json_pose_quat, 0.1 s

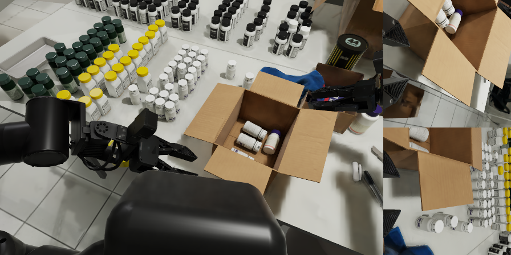R 614 -289 143, 24 78 -58, 95 -30 -1, 43. L 305 41 149, 18 -80 -57, -98 -22 0, 44. Camera 25 -19 726, 57 12 -81, 20 -98 0
{"right": {"position": [0.614, -0.289, 0.143], "rotation": [0.274, -0.717, -0.523, -0.370], "gripper": 0.043}, "left": {"position": [0.305, 0.041, 0.149], "rotation": [0.288, 0.693, -0.554, 0.360], "gripper": 0.044}}

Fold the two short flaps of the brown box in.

{"right": {"position": [0.616, -0.284, 0.141], "rotation": [0.274, -0.717, -0.522, -0.370], "gripper": 0.000}, "left": {"position": [0.306, 0.035, 0.146], "gripper": 0.000}}
